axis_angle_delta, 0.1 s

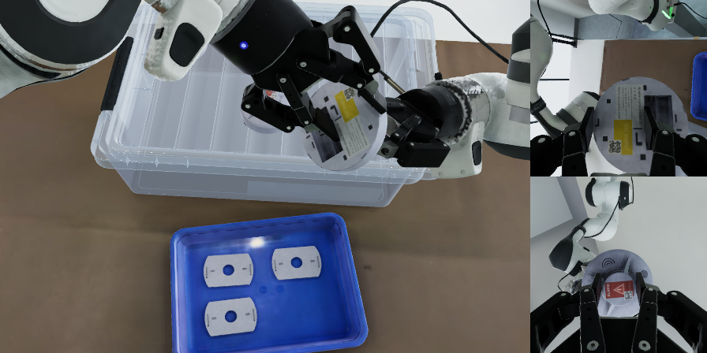R 321 -59 455, -54 72 43, -76 -64 12, 44. L 308 -53 504, -17 -73 -67, -14 69 -71, 54. Camera 1 13 910, 50 4 -87, 7 -100 -1

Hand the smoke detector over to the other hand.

right position: 0.1 0.0 -0.1; rotation: -0.17 0.84 -0.52 0.3; gripper: 1.2
left position: 0.1 0.1 -0.2; rotation: 0.81 -0.10 0.58 0.2; gripper: 1.4
